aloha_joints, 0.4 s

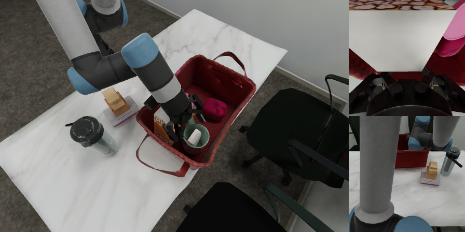R joints -201 -66 112 -171 -74 159, 694 -49 141, 61 5 -79, -9 100 0, 85. Camera 770 -222 603, -31 33 -89, 74 67 -1
[-3.504, -1.149, 1.949, -2.989, -1.300, 2.773, 1.00]

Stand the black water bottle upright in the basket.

[-3.507, -1.265, 1.887, -2.810, -1.295, 2.757, 1.00]
